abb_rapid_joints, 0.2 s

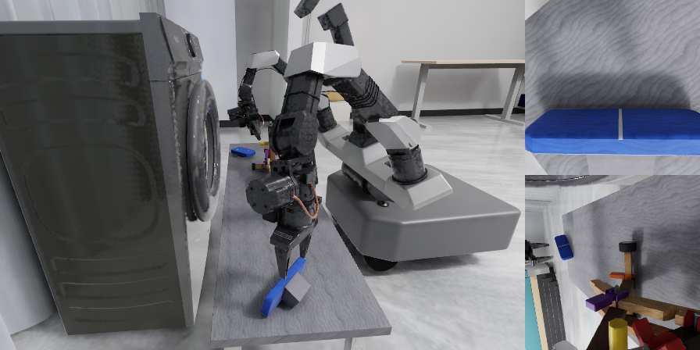R joints 3 118 -68 32 59 -8, 307 -175 466, -17 86 -49, -6 -50 -86, 29. L joints 37 126 -84 28 -15 77, 329 571 395, 3 2 -100, -67 -75 -3, 70. Camera 451 1023 770, -12 -92 -37, -99 13 -1
T_ROB_R: MoveAbsJ [3.0,117.6,-68.4,31.6,59.5,-7.7], vmax, fine, tool0;
T_ROB_R: g_MoveTo 29.4;
T_ROB_L: MoveAbsJ [36.5,126.3,-84.3,27.7,-14.6,76.7], vmax, fine, tool0;
T_ROB_L: g_MoveTo 70.2;

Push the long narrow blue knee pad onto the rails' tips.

T_ROB_R: g_MoveTo 30.6;
T_ROB_L: MoveAbsJ [37.3,127.2,-84.1,27.7,-14.6,77.4], vmax, fine, tool0;
T_ROB_L: g_MoveTo 70.8;
